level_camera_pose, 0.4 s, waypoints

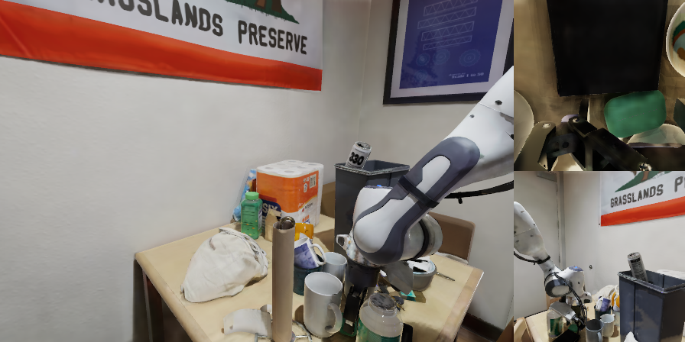R 244 493 527, -12 99 -8, -55 -13 -83, 81. Camera 511, 0 21 98, 100 -1 0
R561623382488599492445487417081

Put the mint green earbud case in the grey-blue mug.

R561625382488599492445487417081
